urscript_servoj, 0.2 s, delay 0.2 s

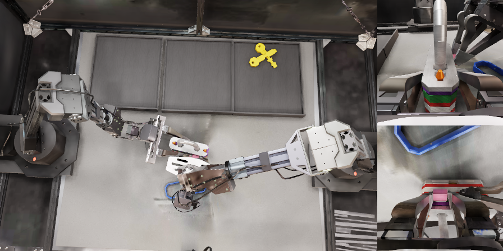R joints 13 33 -8 -22 76 -58, -29 -7 54, 35 -6 -93, 19 98 1, 21. L joints 13 31 54 25 -72 -2, 11 29 42, -19 -96 -20, -98 19 0, 38. Camera -164 10 1061, 23 1 -97, 5 -100 0
servoj([0.2318, 0.5753, -0.1463, -0.3810, 1.3250, -1.0128]) # right
rq_move(152) # right
servoj([0.2254, 0.5383, 0.9356, 0.4404, -1.2575, -0.0337]) # left
rq_move(69) # left

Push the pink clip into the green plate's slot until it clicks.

servoj([0.2280, 0.5743, -0.1429, -0.3867, 1.3306, -1.0167]) # right
rq_move(88) # right
servoj([0.2359, 0.5439, 0.9367, 0.4729, -1.2563, -0.0355]) # left
rq_move(255) # left
